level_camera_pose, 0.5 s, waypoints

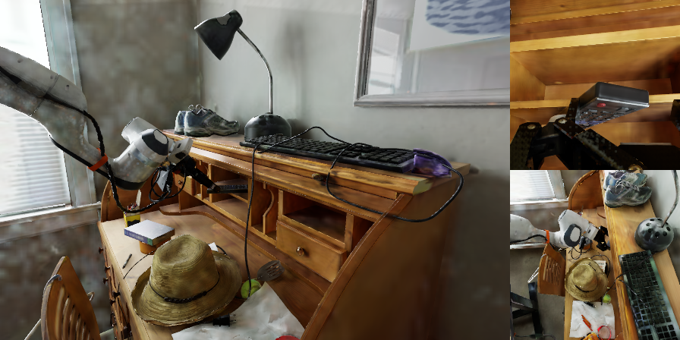R -142 270 913, 67 66 35, -45 -1 89, 84. Camera 524, 0 22 98, 100 0 0
R464568478567566535455499589084

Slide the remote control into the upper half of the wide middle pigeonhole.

R464568485565560548441500581083
